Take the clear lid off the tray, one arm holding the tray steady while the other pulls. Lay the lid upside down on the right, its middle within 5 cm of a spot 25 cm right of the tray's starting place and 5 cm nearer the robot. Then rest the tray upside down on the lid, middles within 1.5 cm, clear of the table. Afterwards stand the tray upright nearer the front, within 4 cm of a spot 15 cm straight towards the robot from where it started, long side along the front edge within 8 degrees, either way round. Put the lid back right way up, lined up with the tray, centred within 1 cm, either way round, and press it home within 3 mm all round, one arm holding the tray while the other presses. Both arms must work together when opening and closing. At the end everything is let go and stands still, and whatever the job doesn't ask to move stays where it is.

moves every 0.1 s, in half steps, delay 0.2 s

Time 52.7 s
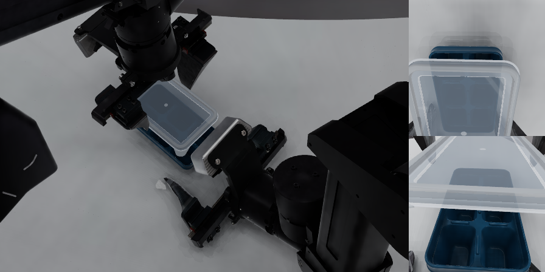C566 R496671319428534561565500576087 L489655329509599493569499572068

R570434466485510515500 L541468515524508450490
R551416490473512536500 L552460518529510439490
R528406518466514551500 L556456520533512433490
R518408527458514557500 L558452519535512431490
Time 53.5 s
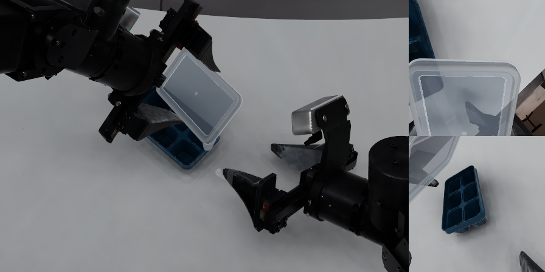C566 R515655313424538553564561548087 L501646330569571514554437557068

R522412524454514556500 L549440512533512435490
R524412524454514556500 L543448509529510439490
R524410524454514556500 L539450507527510442490
R524412524458514553500 L535448505528510446490
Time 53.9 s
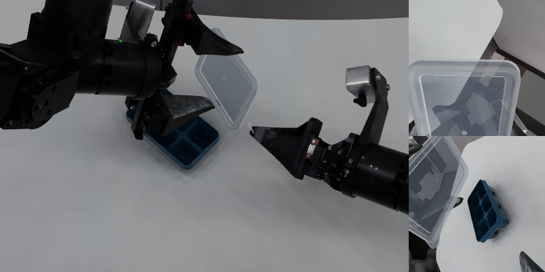C566 R520644315418531549541591511087 L510640332591538518527414542068

R524414524460514551500 L530450502526510450490
R518426521473510540500 L524456498521508460490
R513436517484506529500 L518460497518506469490
R507450515499504516500 L510468497513504481490
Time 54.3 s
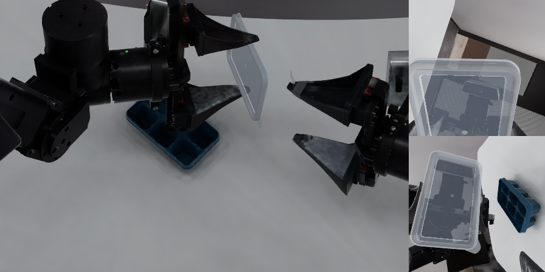C566 R524635318416523548512596474087 L515636333598509517503405531068

R503458514511502507500 L504476496507504489490
R501464514516500503500 L502482496506502494490
R501464514520500500500 L502486498506502496490
R501466514520500500500 L502488498506502496490
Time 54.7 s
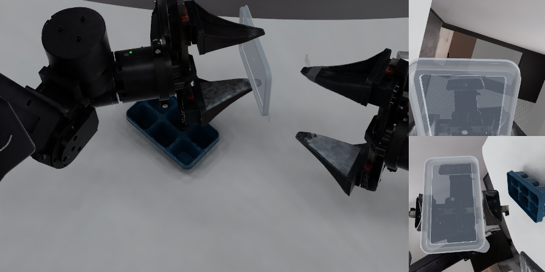C566 R525633318415521548504594466087 L516633333599502516497404528068

R501466514520500500500 L502488498506502496490
R501472510516500501500 L502490498
R500482506510500501500 L500494498
R500490504506500500500
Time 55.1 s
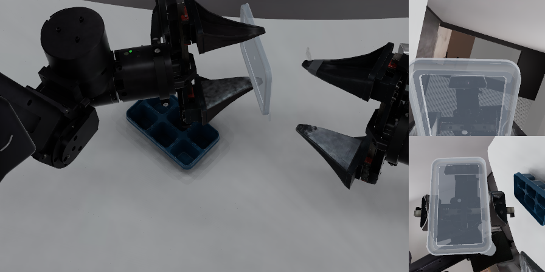C566 R525630319415518549504596472087 L516632333599500516496404526068

R500496502
hold
hold
hold
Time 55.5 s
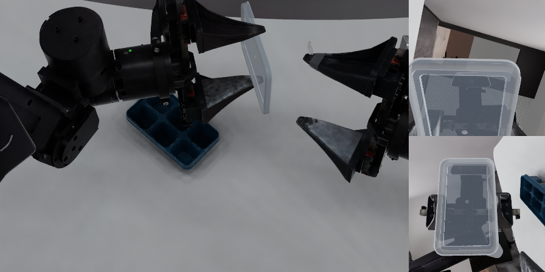C566 R525628320415517549504597474087 L516632333599499515495403525068

R483502511
R468504521502500502500
R460506525
R462506527500500502500
R468504525
R475506518
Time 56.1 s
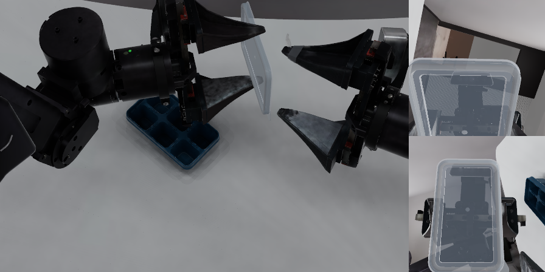C566 R518629324414515548504597476087 L516632333599499515495403526068

R487504511
R496504506
R500504504498504500468
R500504502498502500468
